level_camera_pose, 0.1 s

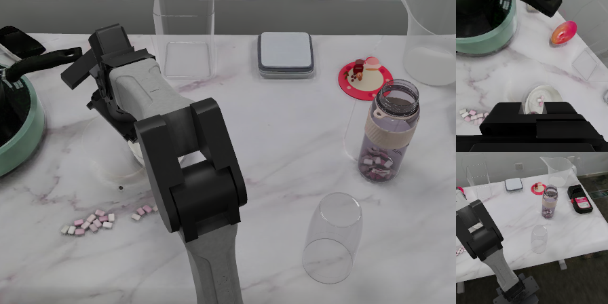R -152 854 702, -20 88 43, 68 -19 71, 7. Camera 941, 0 79 62, 100 0 0
R462714426480588543568481571007

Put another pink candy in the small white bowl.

R469715435481579558593496537000
